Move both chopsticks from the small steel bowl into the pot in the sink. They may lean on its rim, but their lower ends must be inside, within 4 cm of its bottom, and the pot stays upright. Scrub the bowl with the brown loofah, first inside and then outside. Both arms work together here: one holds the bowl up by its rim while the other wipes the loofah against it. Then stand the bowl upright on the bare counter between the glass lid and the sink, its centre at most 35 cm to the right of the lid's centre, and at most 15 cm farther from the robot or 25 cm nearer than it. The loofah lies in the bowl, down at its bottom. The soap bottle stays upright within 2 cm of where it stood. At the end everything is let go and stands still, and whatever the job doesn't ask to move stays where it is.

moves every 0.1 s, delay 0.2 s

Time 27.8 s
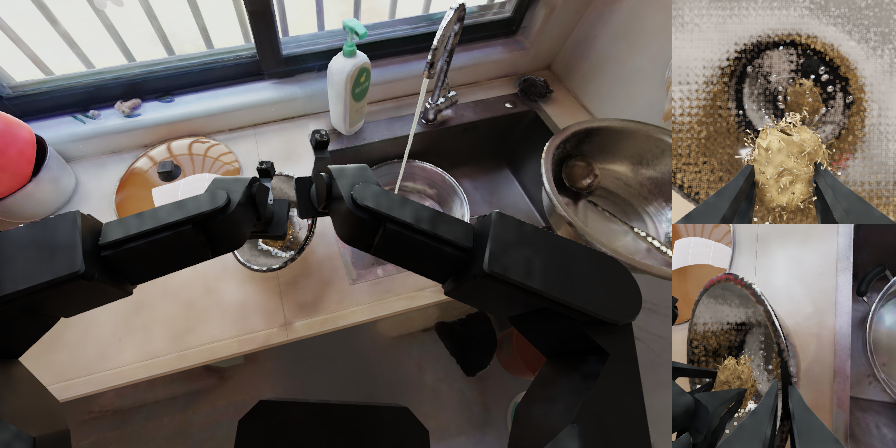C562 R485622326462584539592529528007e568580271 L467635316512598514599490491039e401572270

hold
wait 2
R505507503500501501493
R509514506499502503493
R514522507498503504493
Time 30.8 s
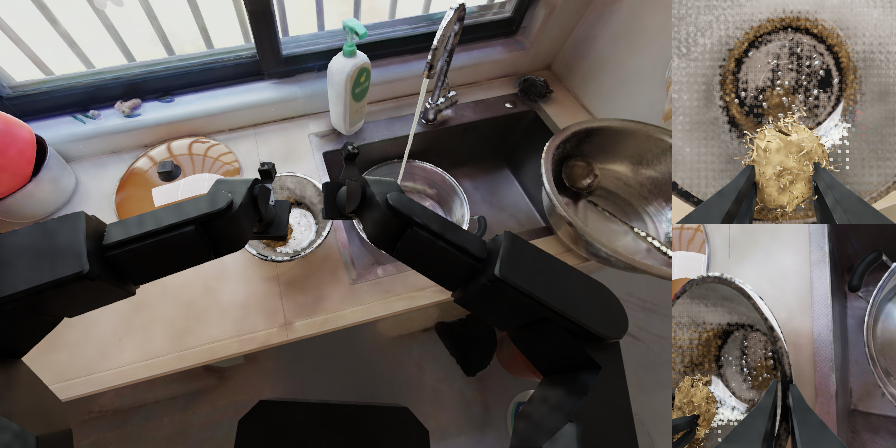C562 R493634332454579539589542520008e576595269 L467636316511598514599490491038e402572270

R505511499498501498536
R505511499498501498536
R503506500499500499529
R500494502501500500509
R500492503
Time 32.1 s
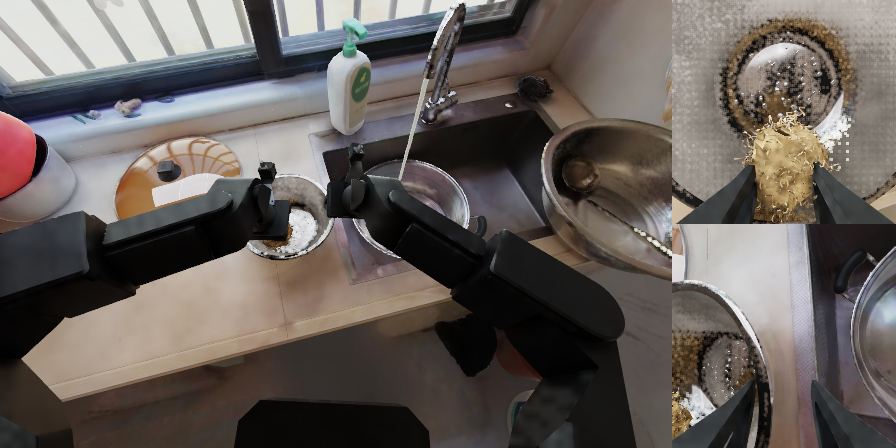C562 R495638336457581540590540517042e575596269 L467636316511598514599490491038e402572270

R489514500
R488513499
R488512499
R489511499
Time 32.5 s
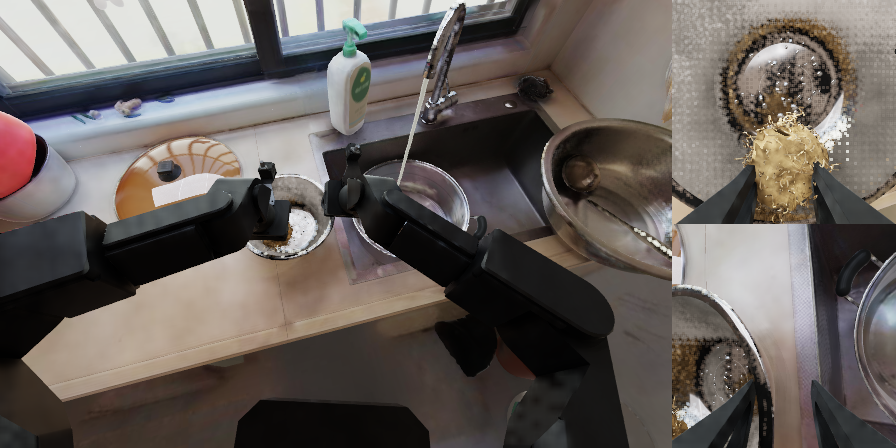C562 R494640337457581540590540516042e573597270 L467636316511598514599490491037e402572270

R490510498
R491508496
R492507495
R492507495
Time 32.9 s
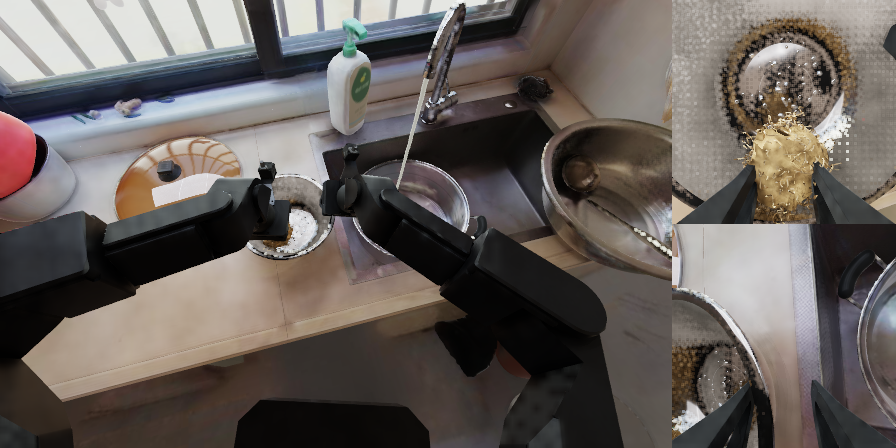C562 R493641338457581540590540516042e572597270 L467636316511598514599490491037e402572270

R492507495
R492507495
R493505496
R496502498
hold
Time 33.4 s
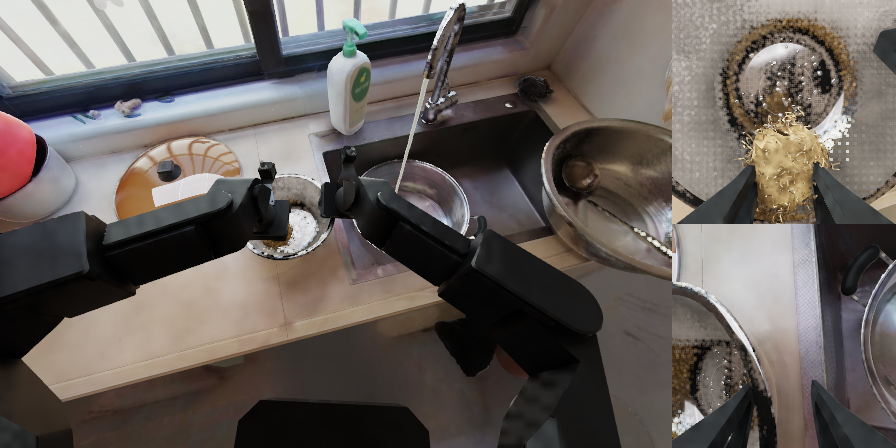C562 R492643337457581538590540517042e571598270 L467636316511598514599490491037e402572270

hold
hold
R496501500500500500487
R492502500500500500487
R493502499500500500462
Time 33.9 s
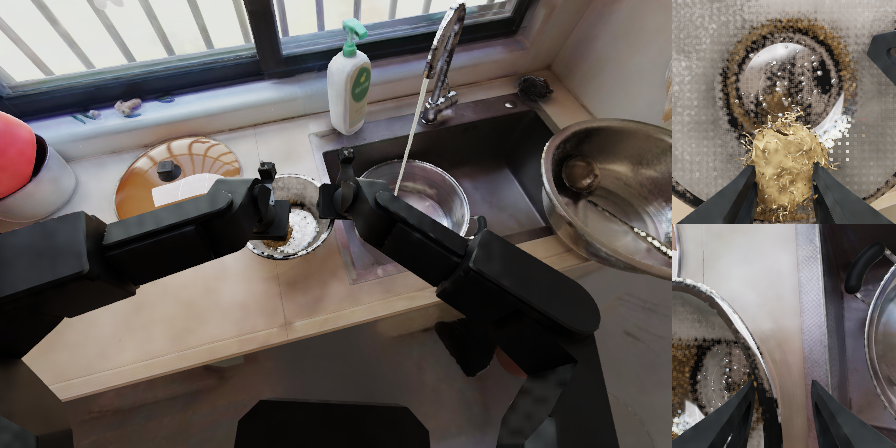C562 R491643337456581539590540517040e570598270 L467636316511598514599490491037e402572270

R496501499500500500471
R501501500500501500485
R501499500500500500491
R501499500500500500491
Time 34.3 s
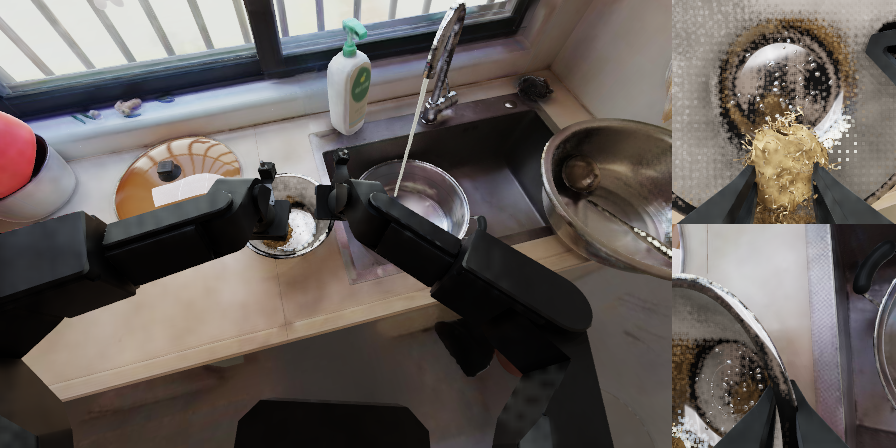C562 R489644337456581539590540517009e569599271 L467636316511598514599490491037e402572270

R501499500500500500491
R501490500 L500499500
R500481499 L500497500
R497471493502498498491 L499493501
R493462488504495497491 L499489502
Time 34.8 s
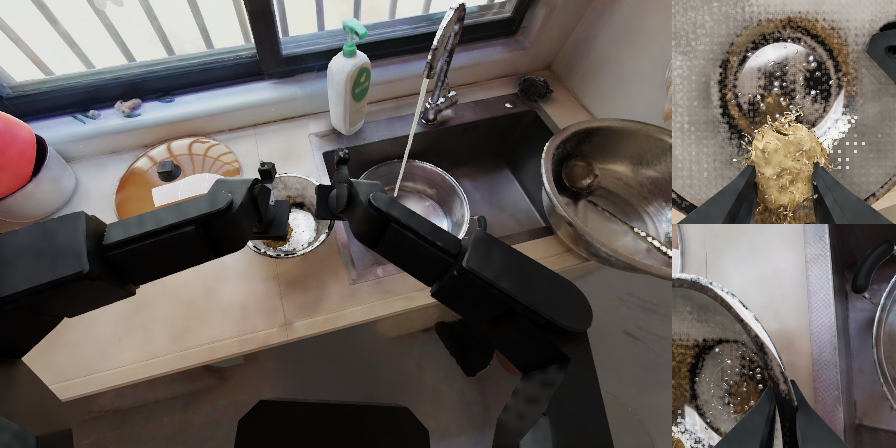C562 R490643337457582538590540516009e569597271 L467636316511598514599490491037e402572270

R489460483505493496491 L498486503
R490468483505494496491 L498486504
R492476485504495496491 L498488503
R495484489502496498491 L498491503
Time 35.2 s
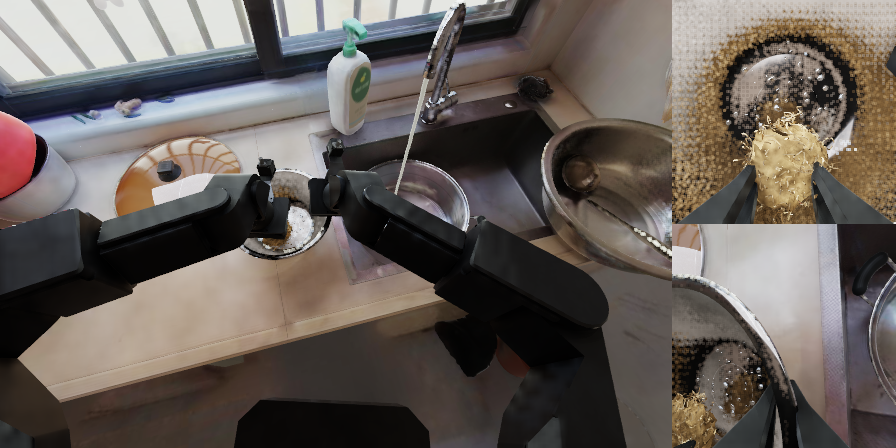C562 R488632332460583539592534521009e569591272 L467633316511598514599490491037e402570270

R496483493502497499491e500494500 L498493503
R496483494502497499491e500495500 L498495503
R494482494502497500491 L498495503
R493481494502497501491 L498494503
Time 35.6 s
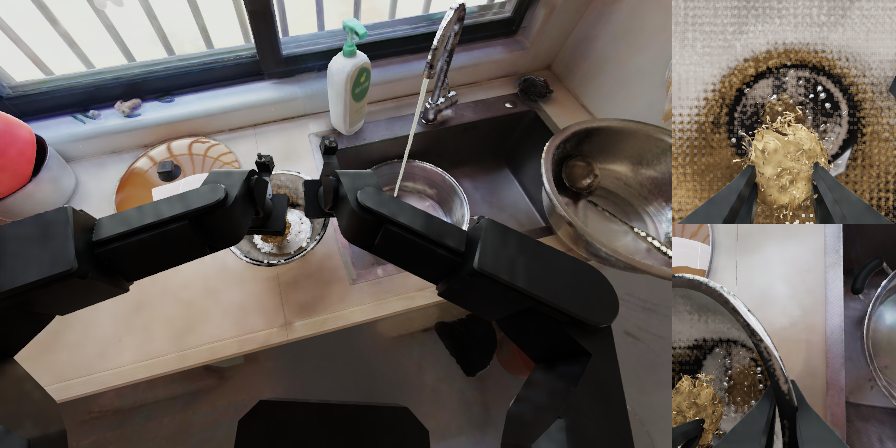C562 R487629330463585538592530524009e568587272 L467631316511598514599490491037e402569269

R493480495503498501491 L498494502
R493481495502498500491 L498494502
R492481494502497500491 L498495502
R492482495503497501491 L498495502
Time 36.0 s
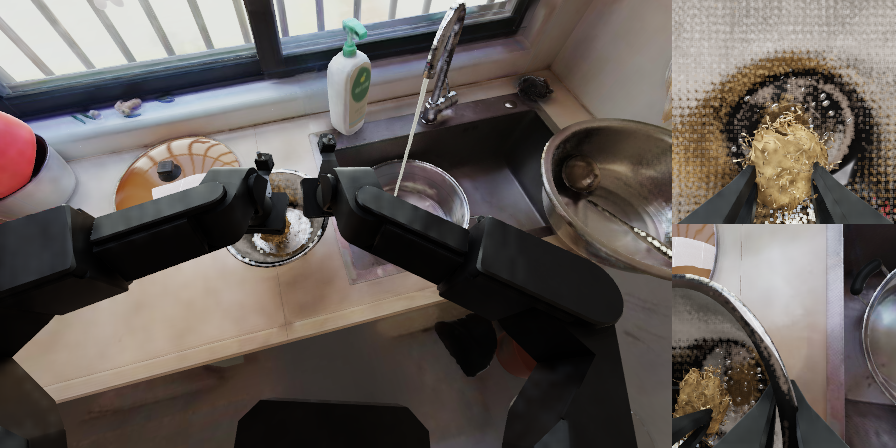C562 R487626329463585538593529524009e568586272 L467630317511598514599490491037e402569269

R494488495502498501491 L498496502
R495491496 L498496502
R496492497 L498497502
R496491497 L499499501
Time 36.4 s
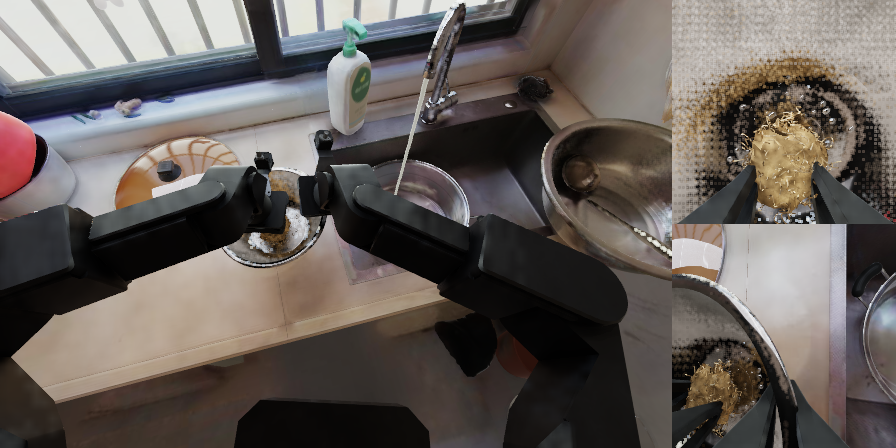C562 R486624328463584539592529525009e568584272 L467629317511598514599490491037e402568269

R495492497
R496492498
R497494499
R498497499
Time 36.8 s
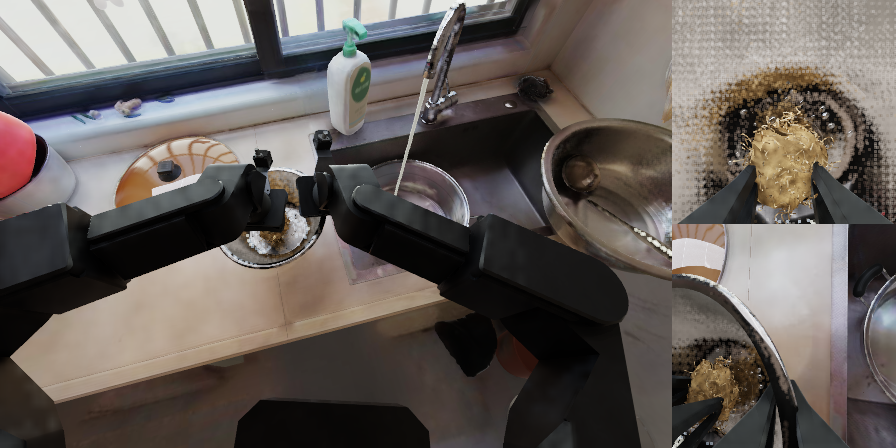C562 R486623328463584539592529526009e568584272 L467629317511598515599490491037e402568269

R498498499
R499498499
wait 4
L500502500
L500505500
L500507500
L500508500
L501509500
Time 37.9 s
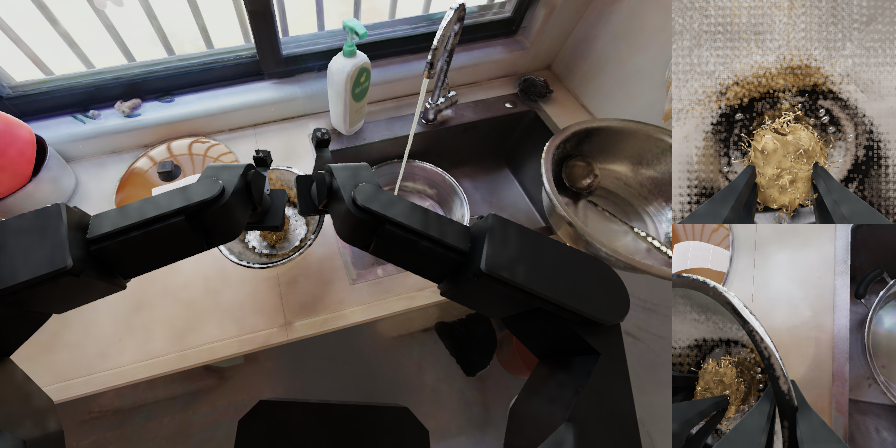C562 R485622328462584540592529527009e568583272 L467629317511598515599490491037e402568269

L501512499
L501514499
L500500500500500500490
L500500500
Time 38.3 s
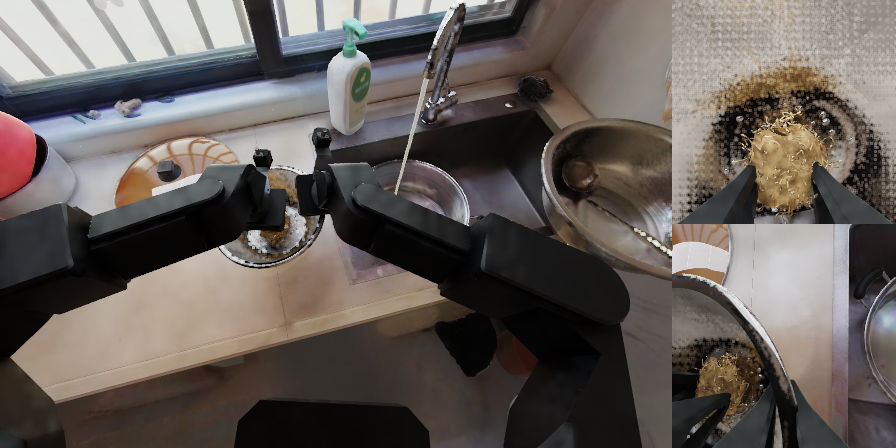C562 R485622328462584540592529527009e568583272 L467629318512598516599490491037e402568269

hold
L500502500
L498502504501500501490
L496502507502500503490
L490502508503499507490
L485504507503499510490
L484506494497500510490
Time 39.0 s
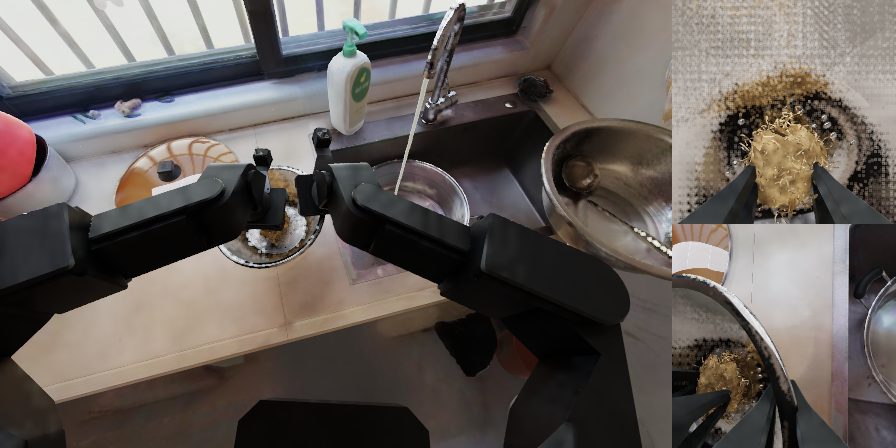C562 R485622328462584540592529527009e568583272 L466629319511598517599491491037e402568269

L484507484492500510490
L494506477491500504490
R501500502 L505506474490501498490
R501501502 L518504475491503491490
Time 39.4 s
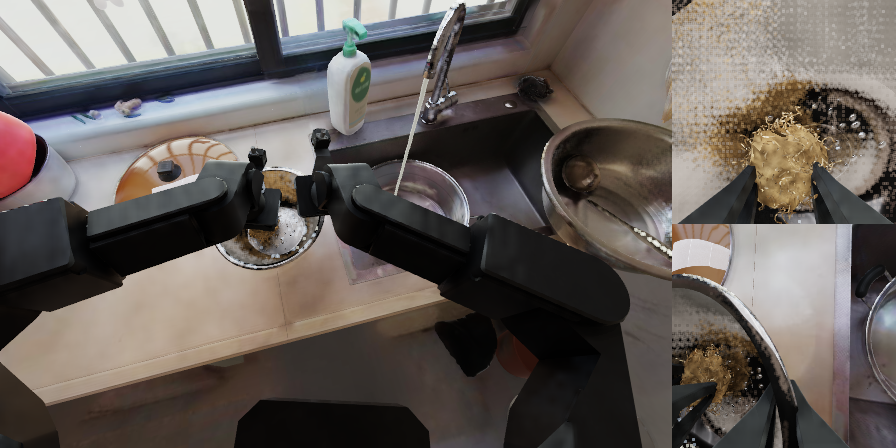C562 R485622327462584539592529527009e568583272 L460629317499599513600502493037e403564269

R501500502 L521503480494503488490
L523506491498502486490
L522506499501502486490
L519505509504501488490
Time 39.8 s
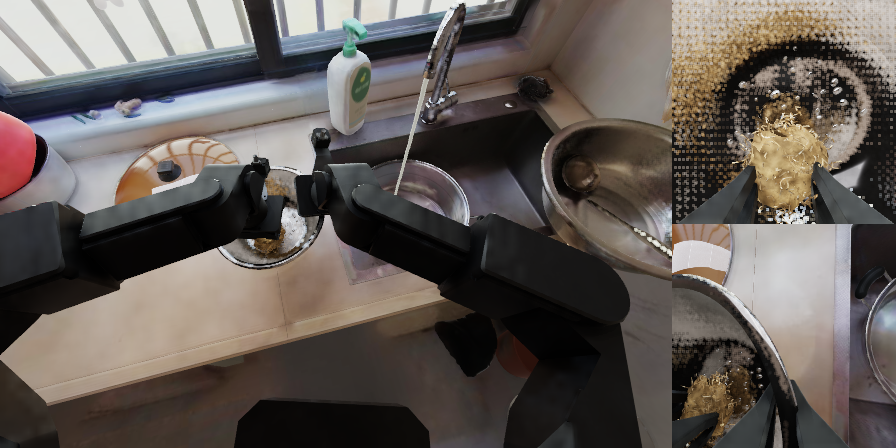C562 R485622327462584539592529527009e568583272 L467628311513599505599488493037e401567269

L514505516507500491490
L506505522508499496490
L498505526509497501490
L490505526510497506490e506506504
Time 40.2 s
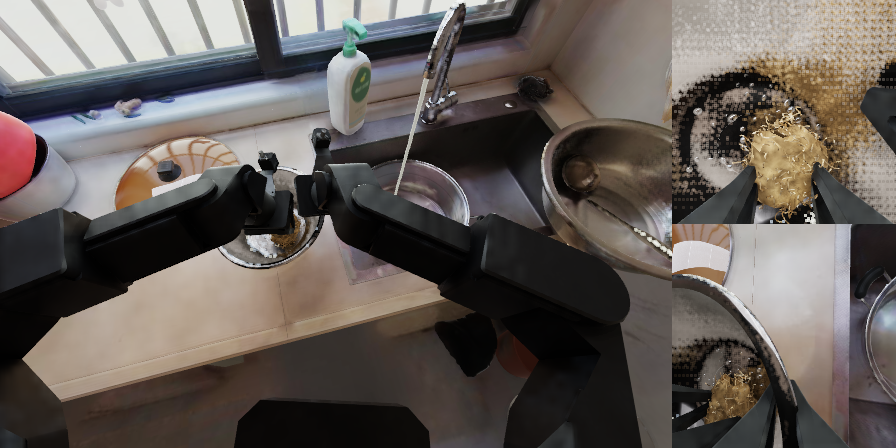C562 R485622327462584539592529527009e568583272 L473628316526596513596475489037e400572269

L487508520507498510490e508502505
R500502500 L485513507502498512490
R500502500 L480512503500498515490
L476511494496498515490
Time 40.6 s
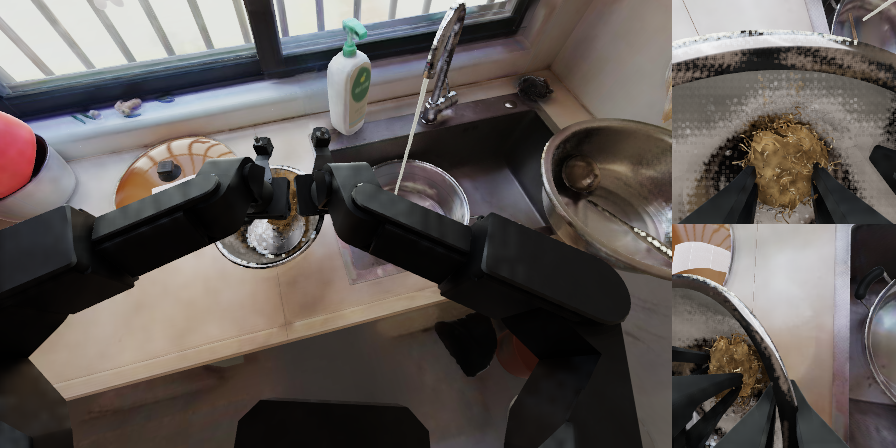C562 R485621327462584540592529527009e568583272 L470628325517595526598486489037e401572270

L475510487494498514490
L482511479491499510490
R502501501 L489511472489501507490
R502501501 L499509469488502501490
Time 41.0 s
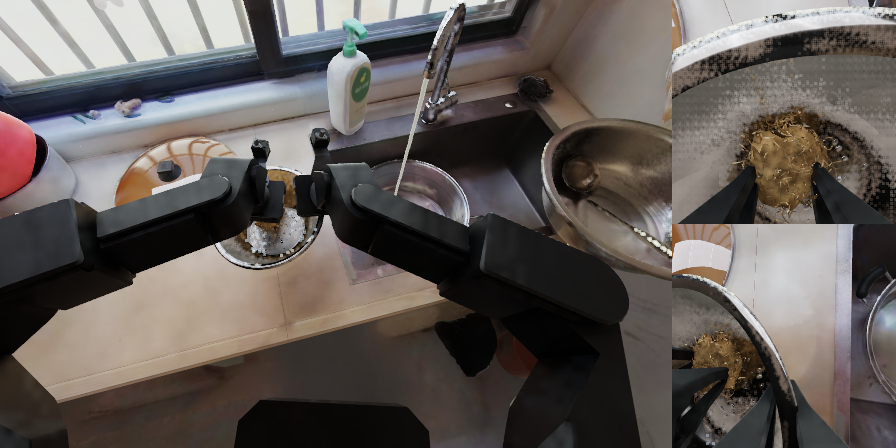C562 R485622327462584539592529527009e568583272 L462628322500598520600501493036e404566270

R502501501 L506507468488502496490
L513505474491502491490
L520504479493503488490e491510498
L523507491498503486490e492518501
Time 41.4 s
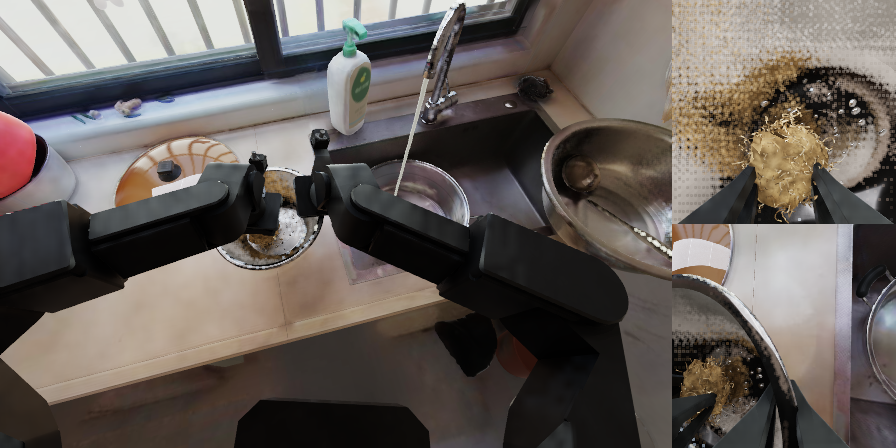C562 R485622327462584539592529527009e568583272 L463629313504600506600497492037e402566269

L522506501502502487490
L519507509504501488490
L515506516506500491490
L506506522508498497490
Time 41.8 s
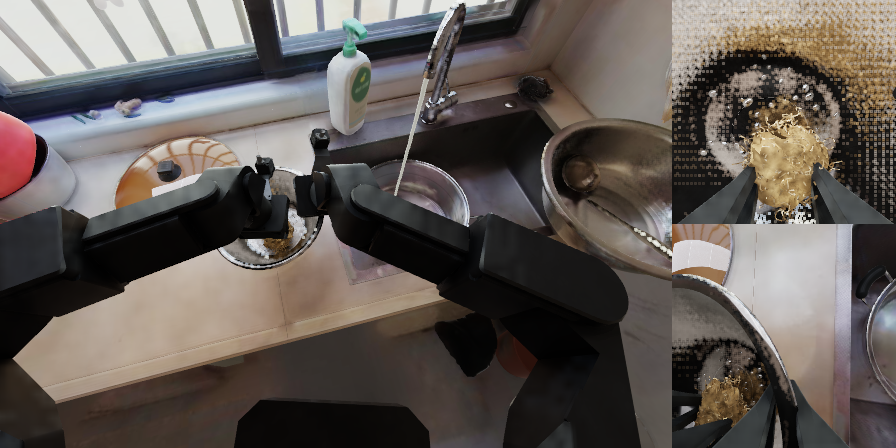C562 R485622327462584539592529527009e568583272 L470629313520598507598481491037e400570269

L499506526510497501490e504515505
L492506524509498506490e506507505
L489510517505498508490
L480509511504498513490
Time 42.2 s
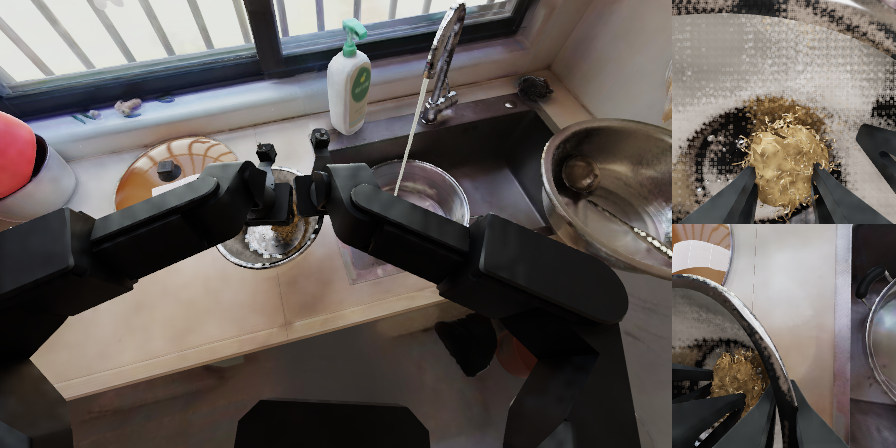C562 R485622327462584539592529527009e568584272 L472628322523595522597478490037e401573270

L475508505501497516490
L473509495497497516490
L477509487494498514490
L487509482493500509490
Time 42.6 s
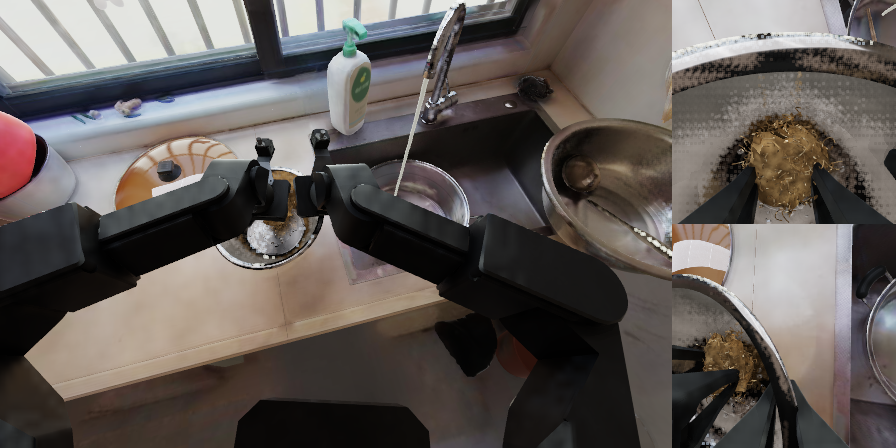C562 R485622327462584539592529527009e568584272 L465629324507597524599495491036e403570270

L493508481493501505490
L497508480493502503490
L498507483494502503490
L502507486495502500490
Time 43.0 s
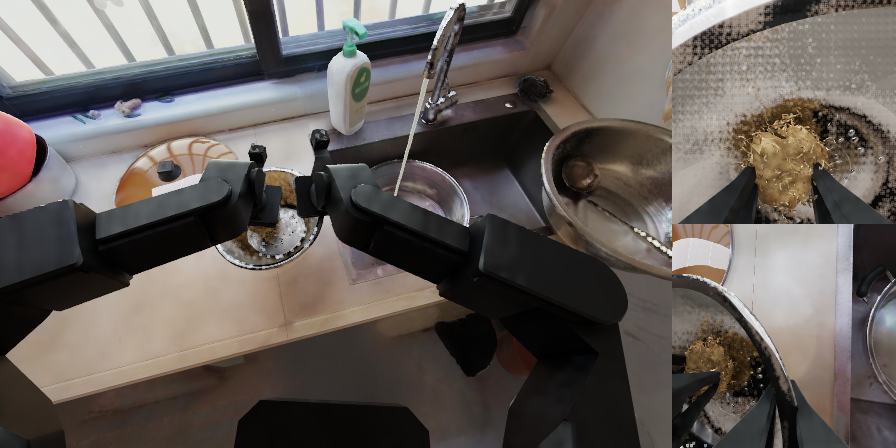C562 R485622327462584539592529527009e568584272 L461630320499599517600503492036e404566270

L505506489496502497490
L507505490497502496490e498498498
L508506490497501495490e498499498
L507504490498502497490
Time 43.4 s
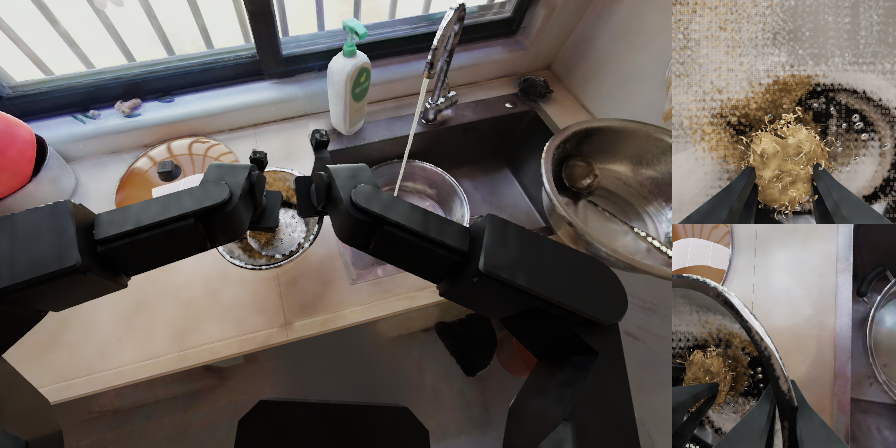C562 R485622327462584539592529527009e568584272 L462630317502599512600499493037e404565269

L507504490497502497490
R499499500 L505504491498502498490
L503505493
L502506493
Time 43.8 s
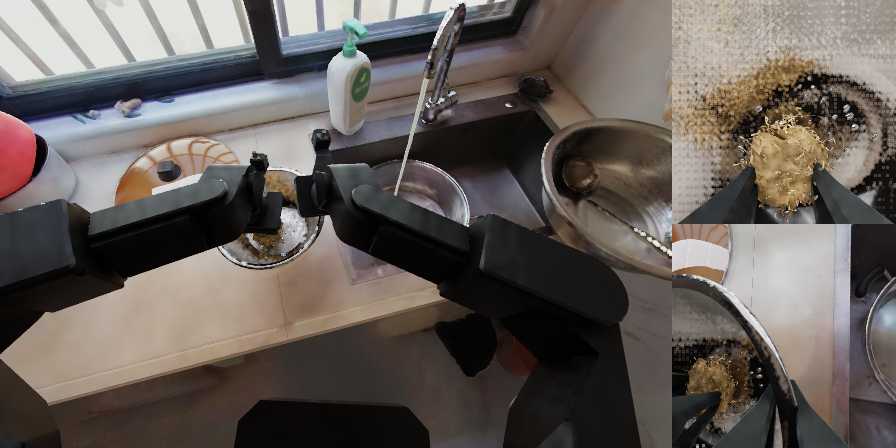C562 R485622327462584539592529527009e568584272 L464630316505599511600496493037e403564269

L502507493
L500500500500500500490
L500500500
hold
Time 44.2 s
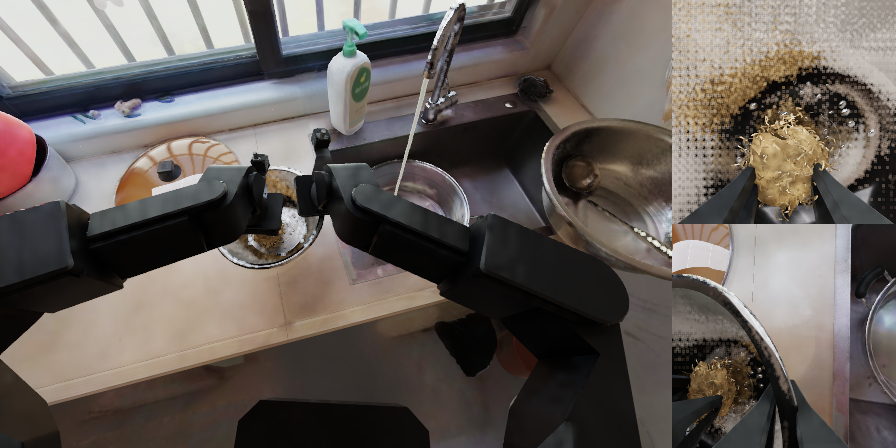C562 R485622327462584539592529527009e568583272 L464630315505599511600496492037e402565269

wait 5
R500500499 L499485500503500496490
R500500498 L499470499506501493490
R501501497498500503491 L498458497505501495490
R501504494496501507491 L497453497504502499490
R503507494495502508491 L501454499505503500490
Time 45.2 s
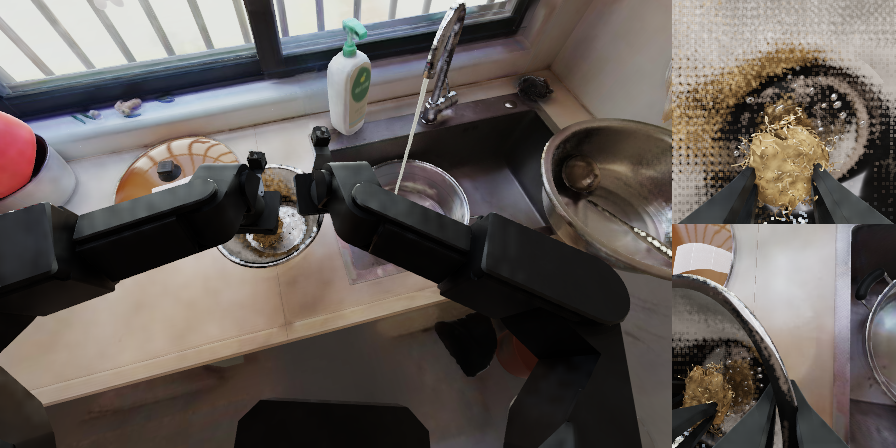C562 R485621328461583540592530527009e568584272 L464626314509599512599492492036e400564267

R507512491494502509491 L498460495506503498490
R507511490493502510491 L495462490507503496490
R506509489493501510491 L491460488508503494490
R506509489494502510491 L486460486510504492490
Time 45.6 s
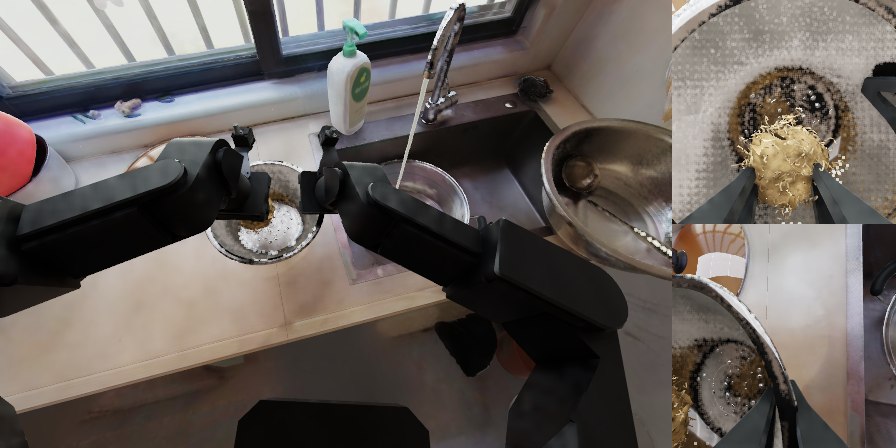C562 R485619326450578537586545523009e572590270 L463610313512598518599490488037e396556261

R506509487493502512491 L484464482510506491490
R506510486493502511491 L484472482509505493490
R507510488494502511491 L485470484509504492490
R507508487493502512491 L488466483509506491490
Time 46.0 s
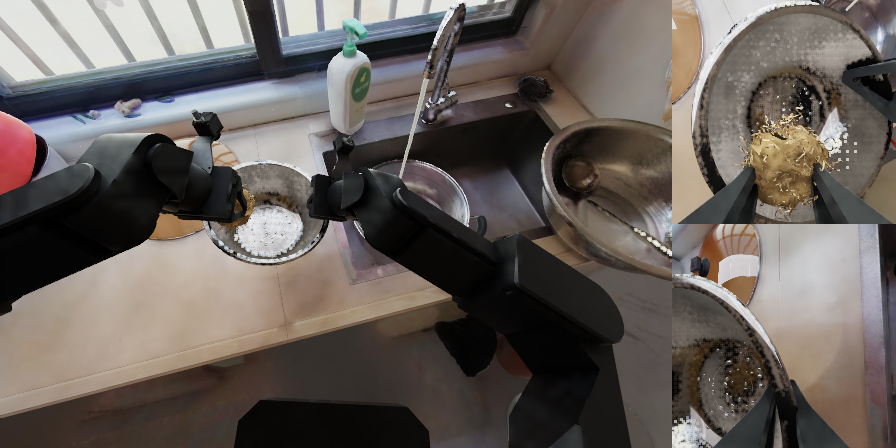C562 R486619323439572534579558518009e577598268 L457599309523594526597482482037e386554254

R510508491494503510491 L485469487508504492490
R514508495493505511491e511535486 L483470491509503491490
R518508497491507514491e512543482 L486471493509504489490
R515506497491506517491 L487479496508504487490
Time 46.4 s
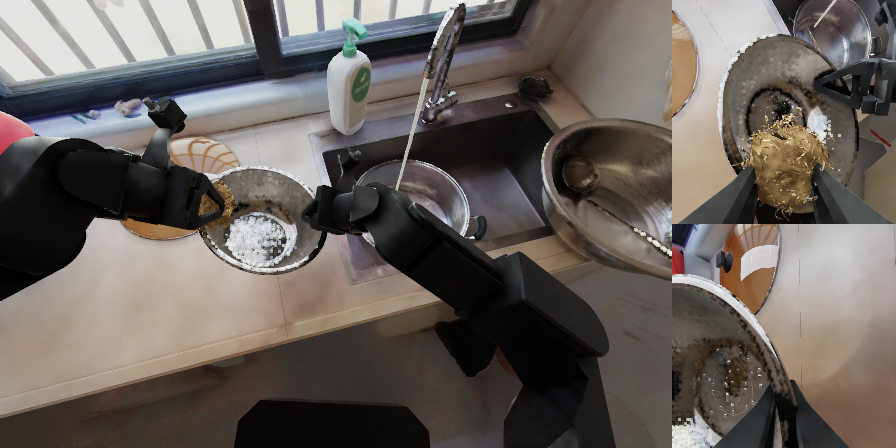C562 R484619317427562529567573513009e580610264 L455586303538586535590473467037e375558245

R507506494492504517491 L494485501508506486490e481530489
R500506493492502517491 L499495504507508487490e486536497
R498507493491502517491e487548482 L498500508507507486490
R495507495491502517491e480548482 L500504512506506486490
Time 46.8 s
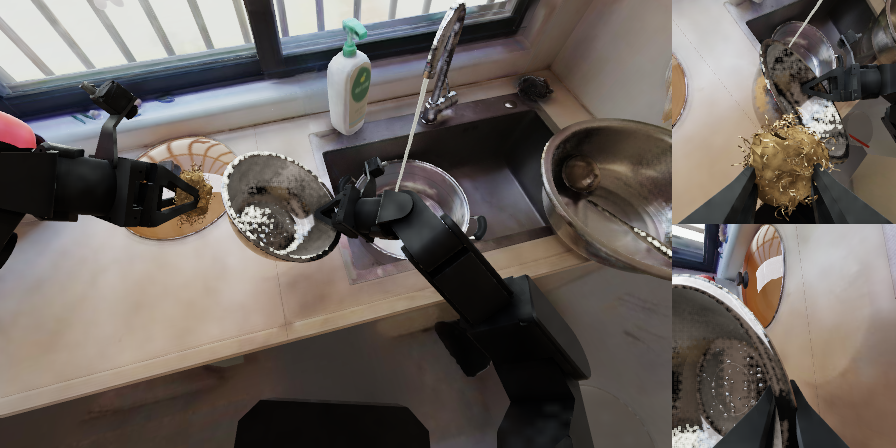C562 R490619318417546531548588499009e580625258 L454580302557574537580461455037e368565240

R490505492492501517491 L503504514504505486490
R492506493494500511491 L504505512502502491490e500525507
R497505496497500504491 L503505508501500493490e500524506
R495504495e488512497 L507502505503501493490
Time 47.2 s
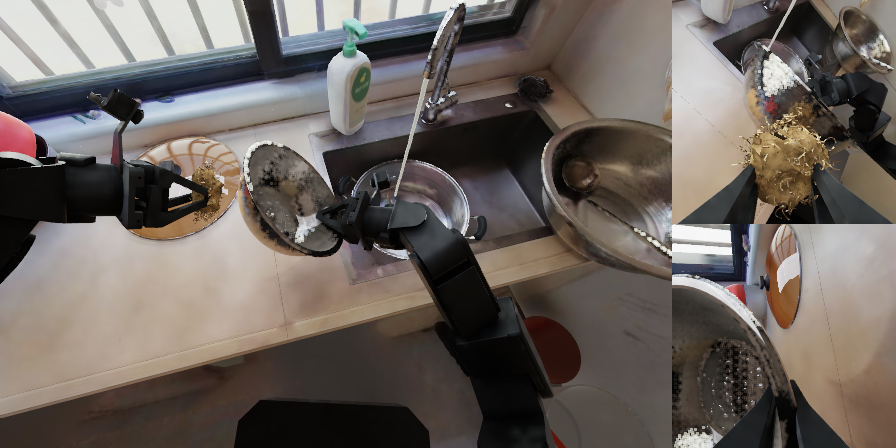C562 R490620317410532531531595491009e576637253 L456583305570562536570452446037e365575240

R493505495e487512497 L508505503502501494490
R490503492498497503491 L507504502502501495490
R492507491498497501491 L507504500501501496490
R496507496 L506504500501501496490e502518505
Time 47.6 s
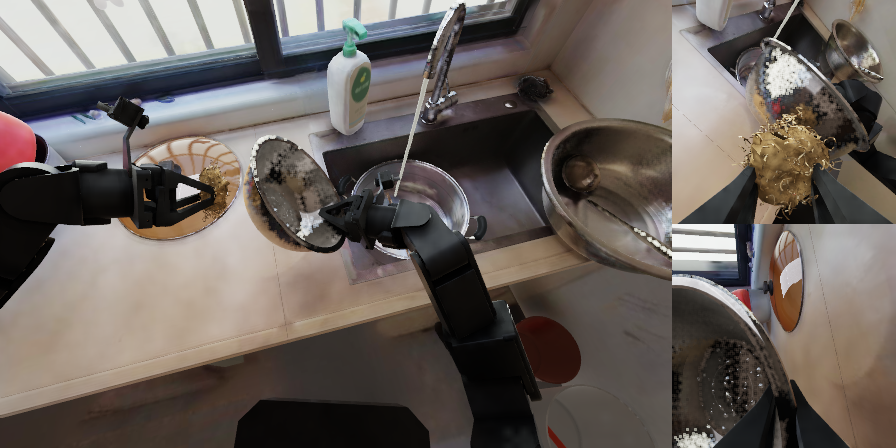C562 R489619317409529531527596489009e574640252 L457586308575555537566448445037e365583241

R497504497 L507504499502502496490e503521505
R496502497 L509502500502502496490
R497501497 L507500499
R498501498 L504496499
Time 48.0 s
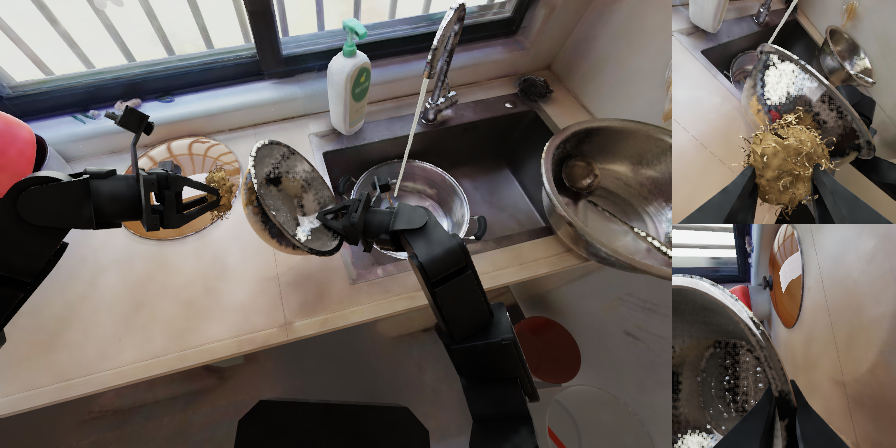C562 R489620317409530530528596489009e574641251 L458589308578552536563444445037e365587242

L503496499
L503497499
L503497499
L503497499
L503498499
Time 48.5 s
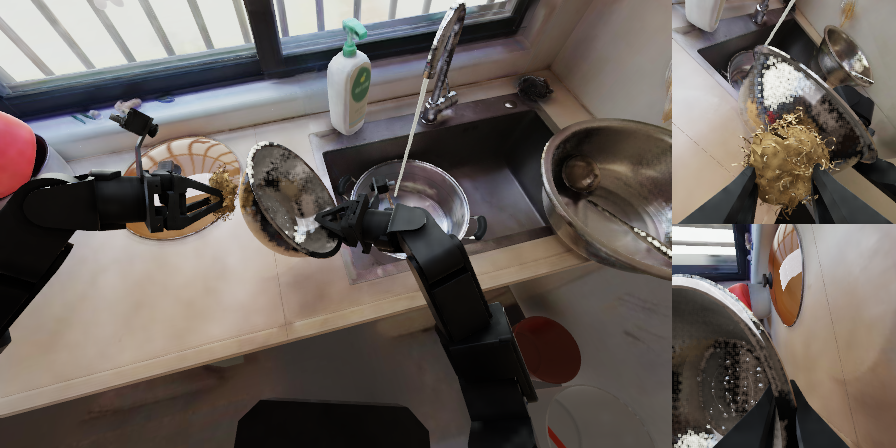C562 R489620316409530530528595489009e573642251 L458588308578551537562444445036e366588242

L502499499
hold
hold
hold
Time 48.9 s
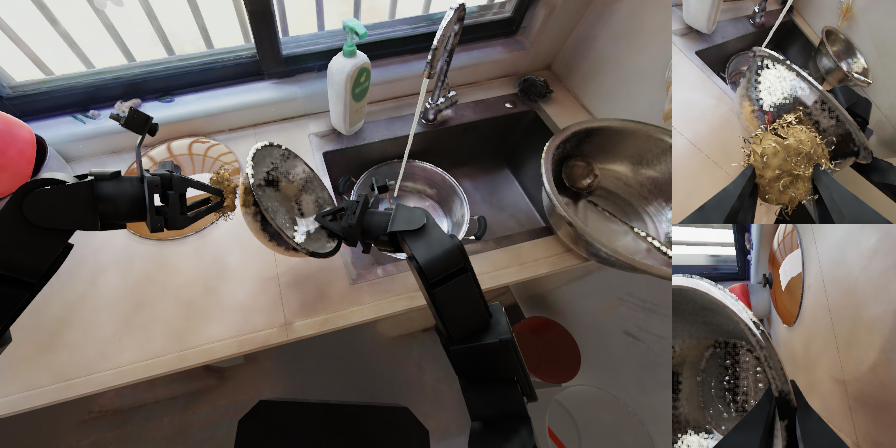C562 R489620316409530530528595489009e573642251 L459587308578550537562445444036e366588242

hold
L502501501
L504502501
L506504501
L506505501
L505505501e504510506
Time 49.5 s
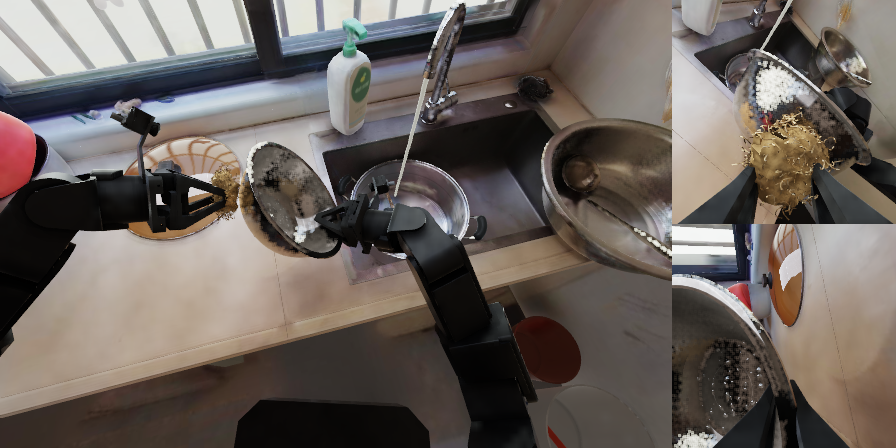C562 R489620316409530530528595489009e573642251 L460587308579550537561445443036e366589243

L506506501e505511507
L500500500500500500490
L500500500500500500490
hold
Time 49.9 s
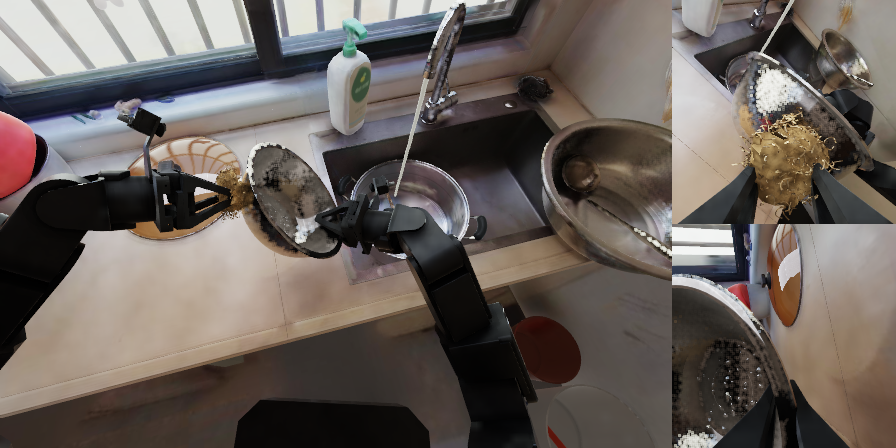C562 R489621316409530530528595489009e573642251 L461588309578549538562445444037e367591244

hold
L501502498
L501503497498501501490
L505503487503497502490
L507503478509493504490
L511504470512494506490
L514506469510497505490e498503497
